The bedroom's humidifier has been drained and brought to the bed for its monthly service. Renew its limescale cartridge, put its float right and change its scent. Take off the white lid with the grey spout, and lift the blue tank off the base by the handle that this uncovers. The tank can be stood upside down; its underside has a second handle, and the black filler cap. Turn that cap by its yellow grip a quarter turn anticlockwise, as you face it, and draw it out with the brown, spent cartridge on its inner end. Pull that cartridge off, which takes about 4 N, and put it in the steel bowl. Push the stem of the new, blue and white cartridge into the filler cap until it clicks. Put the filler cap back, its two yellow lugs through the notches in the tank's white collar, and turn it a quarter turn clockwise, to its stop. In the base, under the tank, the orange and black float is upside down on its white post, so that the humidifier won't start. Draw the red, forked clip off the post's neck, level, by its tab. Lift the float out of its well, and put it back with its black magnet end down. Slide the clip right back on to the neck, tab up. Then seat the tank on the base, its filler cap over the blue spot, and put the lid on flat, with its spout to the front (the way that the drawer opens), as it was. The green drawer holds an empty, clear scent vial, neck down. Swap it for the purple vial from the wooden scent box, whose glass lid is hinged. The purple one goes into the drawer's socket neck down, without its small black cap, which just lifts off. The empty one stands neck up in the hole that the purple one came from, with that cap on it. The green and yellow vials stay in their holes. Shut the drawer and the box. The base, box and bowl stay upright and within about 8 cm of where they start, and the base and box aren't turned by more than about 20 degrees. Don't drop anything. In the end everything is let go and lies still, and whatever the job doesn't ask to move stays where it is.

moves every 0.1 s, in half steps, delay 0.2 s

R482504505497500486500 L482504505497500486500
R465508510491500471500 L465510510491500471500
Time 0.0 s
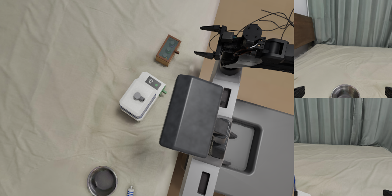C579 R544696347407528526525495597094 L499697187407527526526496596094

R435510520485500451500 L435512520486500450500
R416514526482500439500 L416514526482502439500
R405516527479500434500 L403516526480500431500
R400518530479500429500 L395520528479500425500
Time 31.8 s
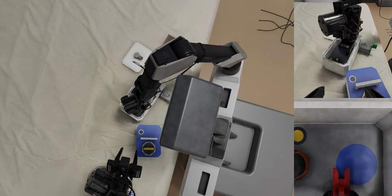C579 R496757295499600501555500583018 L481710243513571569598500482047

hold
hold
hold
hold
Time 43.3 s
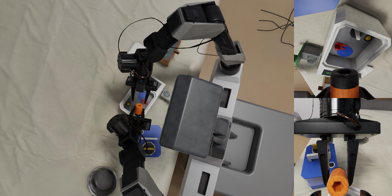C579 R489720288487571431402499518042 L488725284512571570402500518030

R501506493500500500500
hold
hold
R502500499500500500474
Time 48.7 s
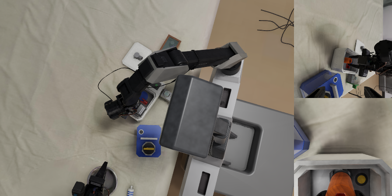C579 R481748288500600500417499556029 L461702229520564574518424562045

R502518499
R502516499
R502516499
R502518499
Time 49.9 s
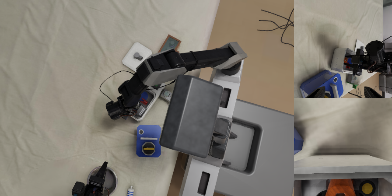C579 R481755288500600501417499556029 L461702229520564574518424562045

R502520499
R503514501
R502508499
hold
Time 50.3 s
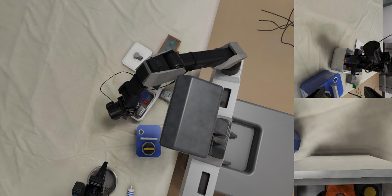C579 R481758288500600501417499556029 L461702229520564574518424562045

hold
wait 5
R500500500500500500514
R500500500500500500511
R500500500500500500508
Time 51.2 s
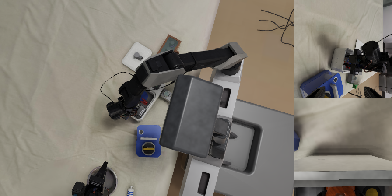C579 R481758288500600501417500556031 L461702229520564574518424562045

hold
R497470499
R494440497499500503500
R491414496498506505500
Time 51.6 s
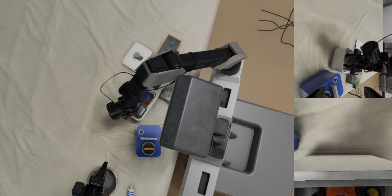C579 R482758289501600501417500556039 L461702229520564574518424562045

R490398494497512506500
R501404497497548504495
R510416501499582503495
R537444514502586499492
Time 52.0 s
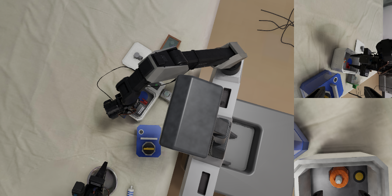C579 R481742289500600500428500569038 L461702229520564574518424562045

R557466521501582497495
R578492530503588496492
R582508533504594498494
R561532524503592501492
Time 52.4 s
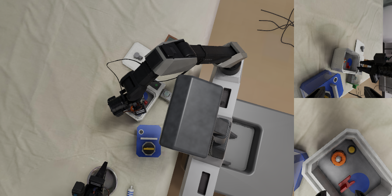C579 R490736293502600501486499599029 L461702229520564574518424562045

R535548513502590504495
R508548502500570504495
R497540499499550503500
R493524499499526503500
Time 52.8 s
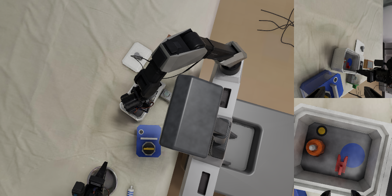C579 R498743295501600500545499589021 L461702229520564574518424562045

R499510503500508500500
R502502504
hold
hold
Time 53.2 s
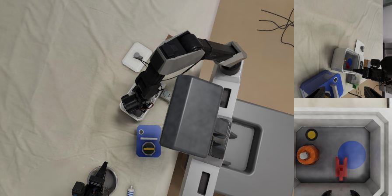C579 R497746294499600500555500583020 L461702229520564574518424562045

R495528507498502492500
R486554512491502484500
R490568510494502485500
R499564507499502489500
R504534498498498496500
R500508496
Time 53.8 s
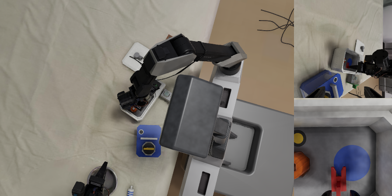C579 R496756296508600496557499582020 L461702229520564574518424562045

R498496496
R498496496
R499498498498500501480
R499500498498500501480
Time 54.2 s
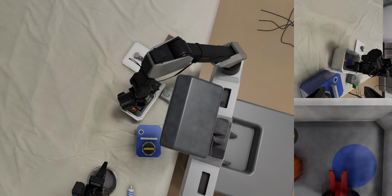C579 R496757296508600496556499583020 L461702229520564574518424562045

R498498496500500500492
hold
hold
hold
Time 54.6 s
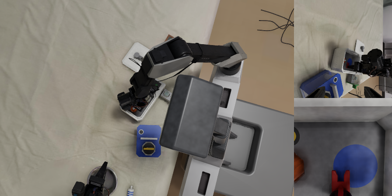C579 R495757296507600495556500583004 L461702229520564574518424562045

hold
R499482498499500503496
R496464497
R495466496
R494476489
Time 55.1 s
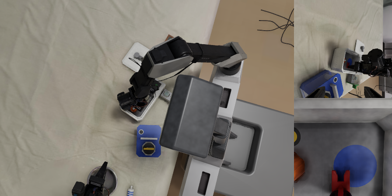C579 R496755296508600496556499583004 L461702229520564574518424562045

R492490482502498504496
R490496474
R477500446504498507496
R470506430506498511496
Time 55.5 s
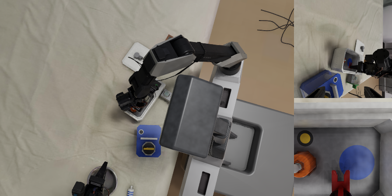C579 R493752293505600496556501583004 L461702229520564574518424562045

R478508439505496509496
R491510464505498504496
R498510488
R498510496
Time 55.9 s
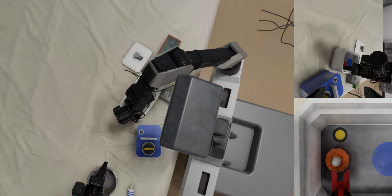C579 R489752283500600499555501583004 L461702229520564574518424562045

R501508502
R501504502
hold
hold
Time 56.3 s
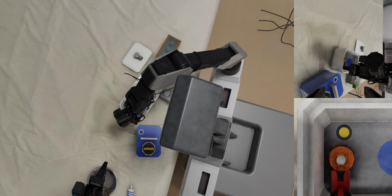C579 R489753283500600500555501583004 L461702229520564574518424562045

hold
R496504502
R495508503
R489506506
R484504509
R481500511
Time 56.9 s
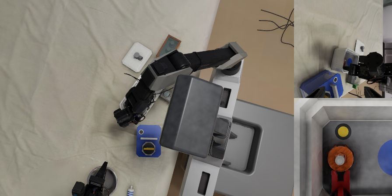C579 R489754283499600500556500583004 L461702229520564574518424562045

R483500511
R485500510
R485500510
R487500509
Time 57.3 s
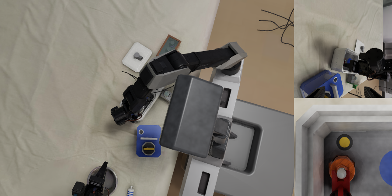C579 R485754285499600500556500583004 L461702229520564574518424562045

R489500508
R492500507
R492500507
R492500507
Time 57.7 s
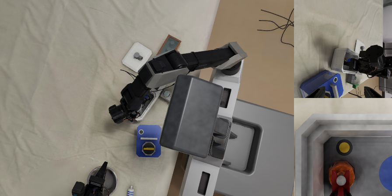C579 R485754285500600500555500583004 L461702229520564574518424562045

R492500507
R492500507
R493500508
R494500506
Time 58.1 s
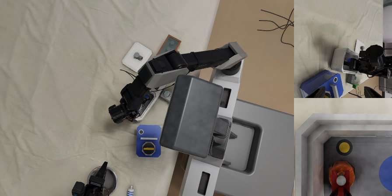C579 R485754285500600499555500583004 L461702229520564574518424562045

R494500506
R494502506
R496500505
R496500505
hold
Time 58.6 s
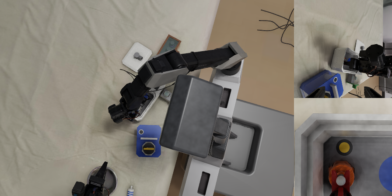C579 R484754286500600499555500583004 L461702229520564574518424562045

hold
hold
hold
hold
hold
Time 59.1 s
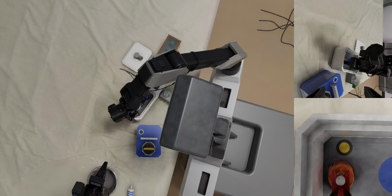C579 R484754286500600500556500583004 L461702229520564574518424562045

R502500499502500499515
R502500499502500499515
R503500496499500498512
R510500490
R508472489
R501444490497498499500
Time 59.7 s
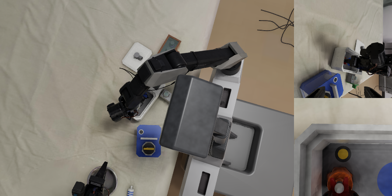C579 R482754287498600501556500583018 L461702229520564574518424562045

R499410485498492508500
R502388478499484514500
R518404458502474520500
R529428441503468521500
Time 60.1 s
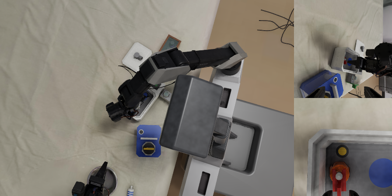C579 R483742287497600502553500585018 L461702229520564574518424562045

R554464407506464519505
R567486381507462521505
R573496364505460522505
R573500364506460524500
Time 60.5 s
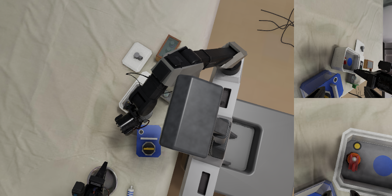C579 R489732272480598504534503594022 L461702229520564574518424562045

R567500369506462524500
R567500372505462522500
R546500406505472518500
R531500440504482511500
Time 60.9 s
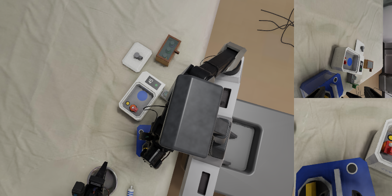C579 R500731249463593502510502600024 L461702229520564574518424562045

R514500472503492505500
R505498488
R503498496
hold
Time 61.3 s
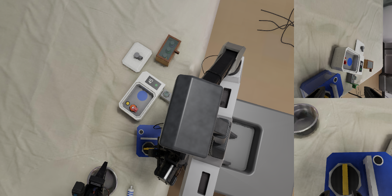C579 R504731241458591500502501600024 L461702229520564574518424562045

R504500498
R504500498
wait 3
R488516507
R474532514
R471546518502500499500
R471552518
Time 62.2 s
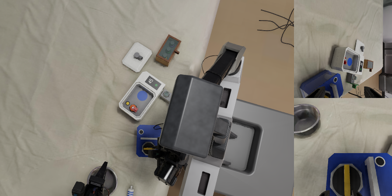C579 R503733241457590500500501600024 L461702229520564574518424562045

R487550509
R498548505
R501526502
R499508498
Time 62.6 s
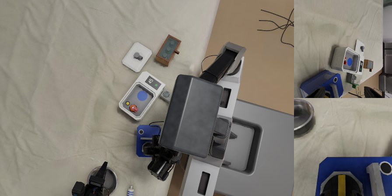C579 R499742242457590500501500600024 L461702229520564574518424562045

hold
hold
R499504503497500499475
R498504501497500499475
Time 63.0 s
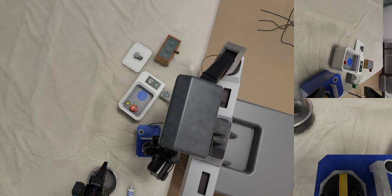C579 R499742242457590501501500600024 L461702229520564574518424562045

R499502503500500500487
R498500501500500500493
R498500501500500500493
R498500501500500500493
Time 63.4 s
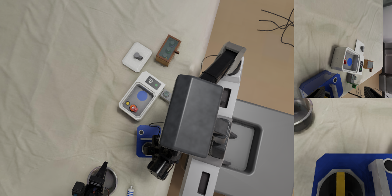C579 R499743242457590500501500600008 L461702229520564574518424562045

R500502504500482500493
R502502508502464499493
R503502510501452497493
R502502508501444497493
R501502506499442498493
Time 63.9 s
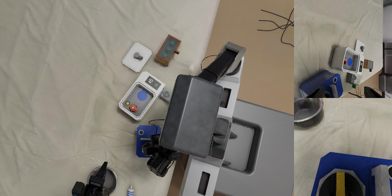C579 R499743242458591491477499597008 L461702229520564574518424562045

R500502504499440498493
R499500503500440500493
R498500501500442500493
R497500499497442499493
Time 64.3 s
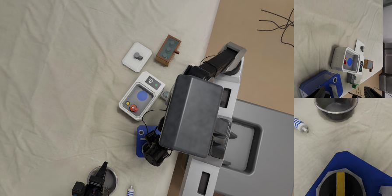C579 R499743242467591474437499578008 L461702229520564574518424562045

R497500499497440499493
R497500499500440500493
R497500499500440500493
R496500497500440500493
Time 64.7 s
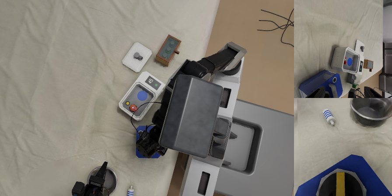C579 R499743241481590462410499543008 L461702229520564574518424562045

R495500496500440500493
R501502497499450498493
R507504501501460497493
R507504501501480497493
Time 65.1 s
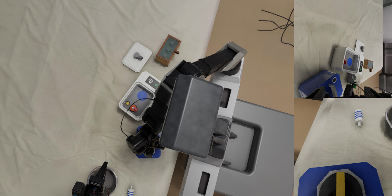C579 R499743241498591458400499502008 L461702229520564574518424562045

R506504499501494497493
R504502500
R504502500
R504502500
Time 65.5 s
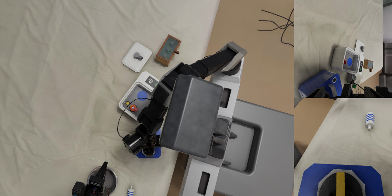C579 R499743241502591458400499493008 L461702229520564574518424562045

R506502499
R504502500
R504502500
R504502500
R504502500
hold
R498486496
R495470496498500501493
R492458493
R488448491497502506493
R485422490495502507493
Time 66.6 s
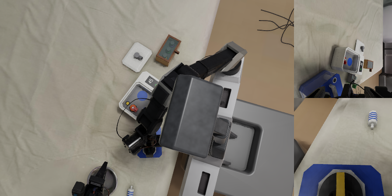C579 R500742242505591460400502492008 L461702229520564574518424562045

R486404492495502507493
R487392493489506506493 L514504508502512512500
R493388495485508506493 L528508514505524522500
R501402518466516505493 L552514524509544541500
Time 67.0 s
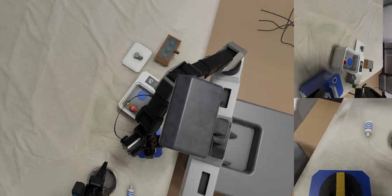C579 R499728241504590457400501493008 L461703229520565574521424561045

R507412533450524505493 L565516531513556557500
R498434554444528506493 L572516536516562562500
R476446561439532509493 L570514537516564567500
R464476572440534508493 L568514536516566567500
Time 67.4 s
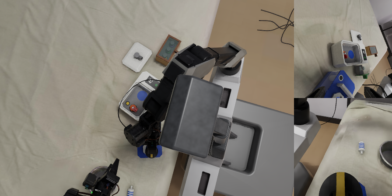C579 R502714243498575434400500504008 L471708234522567571565435540045

R462502580443534509493 L569514535516566567500
R462512569456528508493 L567516534517562564500
R465510553464520509493 L564516533516560562500
R472496524479510507493 L542508527513544548500
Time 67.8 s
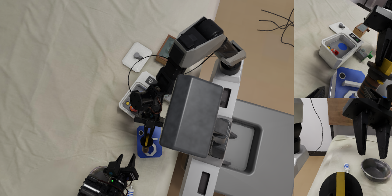C579 R496713255481545413403502522008 L483712240521570568596473498045

R480486504492506507493 L523502521510530535500
R489484497497502506493 L508498511506516519500
R491482496497502506493 L505498504501506506500
R494486497
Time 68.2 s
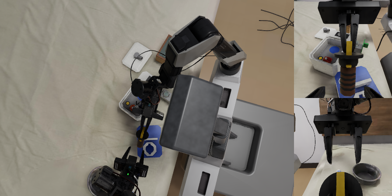C579 R493713258476536410404502527008 L488714244518571568597500474045

R495486498
R495488498 L504498503
R493488499 L504498503
R495490498
R497492499
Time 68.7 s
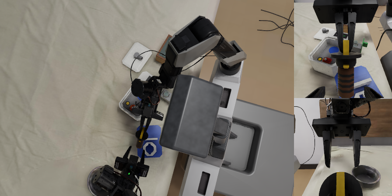C579 R492712258475535410404501527008 L488714244519571568596500474045

R497496499
hold
hold
hold
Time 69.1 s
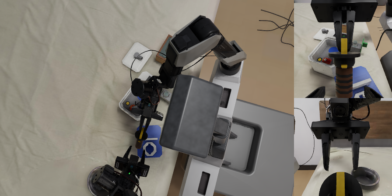C579 R492711257475535410404500527008 L488713244518571568596500474045

L506526511496502497500
L511554519491504496500
L517562527493504495500
L519554531495504496500
L509528520
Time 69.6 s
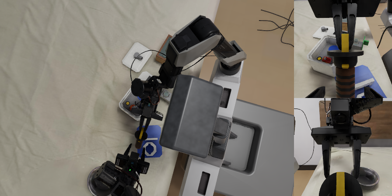C579 R492711257475535410404500527008 L489720247519573566596500473045

L500508509500500500500
hold
hold
L498500501502500499468
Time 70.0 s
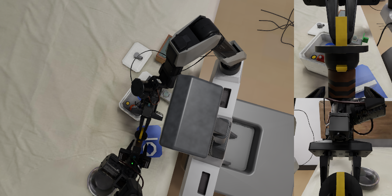C579 R492711257475535410404500527008 L490723250520573565596499472045

L498502501502500499468
L500502500500498500480
L500500500500500500490
L502500499500500500490
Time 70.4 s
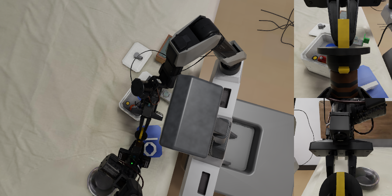C579 R492711258474535410404500527008 L490723250519573566596500472026

L500500500500500500490
L499512489
L495522478499498498490
L492534465
L487546452494496497490
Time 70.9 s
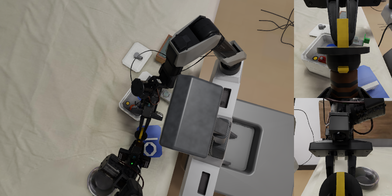C579 R492711257475535410404500527008 L490723249520571567596500471026

L459552438480496504490
L433558423465496510490
L403556412458494514490
L391554405453494514490
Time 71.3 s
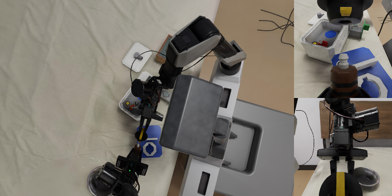C579 R492711257475535410404500527008 L483733238517580557596500472026

L390554399450494514490
L397556399451496511490
L402556401453496510490
L405558402453496510490
